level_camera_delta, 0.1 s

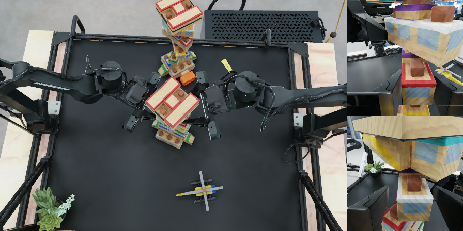R 21 719 223, -97 14 -18, -18 1 98, 56. L -28 766 230, 89 14 -43, -44 0 -90, 31. Camera 959, 0 96 28, 100 0 0

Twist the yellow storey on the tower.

R512499502500500500501 L500500500500500500469
